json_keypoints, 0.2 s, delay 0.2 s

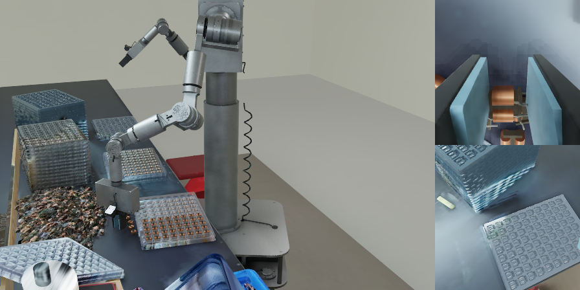R 528 -415 404, 72 -3 -69, -1 -100 3, 82. L 342 613 34, 1 0 -100, 90 -43 1, 19. Base. Camera -65 2133 885, 4 -94 -34, -100 -4 0
{"right": {"points": [440.9, -411.4, 486.9, 528.1, -363.8, 402.5, 526.9, -465.7, 405.3]}, "left": {"points": [341.7, 613.2, 154.1, 360.1, 604.4, 34.2, 324.5, 621.6, 34.0]}, "base": [0.0, 0.0, 0.000]}

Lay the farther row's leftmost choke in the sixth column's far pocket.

{"right": {"points": [441.0, -411.4, 487.0, 528.2, -363.8, 402.4, 527.0, -465.7, 405.3]}, "left": {"points": [334.3, 606.7, 172.6, 350.4, 597.8, 52.7, 319.5, 615.2, 52.5]}, "base": [0.0, 0.0, 0.001]}
